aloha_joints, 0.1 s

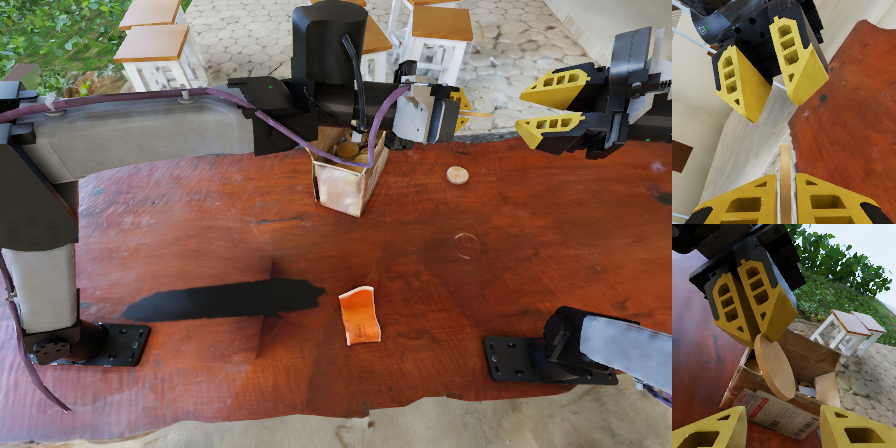R joints -11 62 62 -51 -78 -78, 236 -281 323, 31 94 -16, 86 -21 46, 31. L joints -62 124 113 5 26 59, 239 -200 314, 3 -99 -11, -56 7 -82, 4. Camera -91 -58 552, 55 4 -84, 4 -100 -2
[-1.078, 2.168, 1.965, 0.087, 0.456, 1.028, 0.05, -0.194, 1.078, 1.080, -0.891, -1.364, -1.366, 0.33]

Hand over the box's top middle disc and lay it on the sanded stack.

[-1.078, 2.168, 1.965, 0.087, 0.456, 1.028, 0.01, -0.174, 1.045, 1.030, -0.780, -1.341, -1.389, 0.35]
